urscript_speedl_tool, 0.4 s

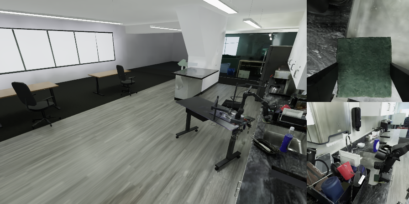R 1500 980 1755, 30 95 -7, -42 6 -91, 65. Camera 1180, 0 38 92, 100 0 0

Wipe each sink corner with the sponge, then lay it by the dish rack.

speedl(in_tool([-0.109, -0.115, -0.045, 0.07, -0.05, -0.27]), a=5)
rq_move(77)
